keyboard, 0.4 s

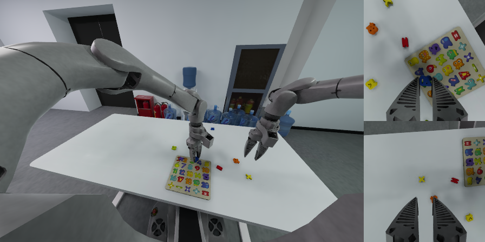R 379 481 438, -8 100 0, -94 -7 33, 46. L 79 529 468, 4 100 0, -70 3 -71, 36. Base. Camera 581, 0 50 87, 100 1 0

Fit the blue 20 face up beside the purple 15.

R> a74 r13 s1 i1 q1 j17 L> d3 r37 s10 k2 q11 l16 x5
